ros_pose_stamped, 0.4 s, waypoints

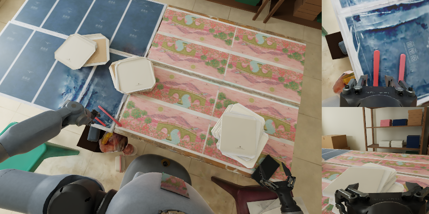R 297 -440 187, 88 39 -26, 40 -92 -1, 103. L 252 475 14, 11 5 -99, 94 -33 9, 41. Camera 163 57 994, 27 8 -96, 31 -95 1
right_pose: {position: {x: 0.2967, y: -0.4398, z: 0.1872}, orientation: {x: -0.777, y: -0.159, z: -0.595, w: 0.127}}
right_gripper: {position: 0.1032}
left_pose: {position: {x: 0.2515, y: 0.4745, z: 0.0140}, orientation: {x: 0.814, y: 0.577, z: 0.061, w: 0.012}}
left_gripper: {position: 0.0407}

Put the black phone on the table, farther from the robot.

left_pose: {position: {x: 0.2593, y: 0.4683, z: 0.0632}, orientation: {x: 0.814, y: 0.578, z: 0.063, w: 0.013}}
left_gripper: {position: 0.0799}
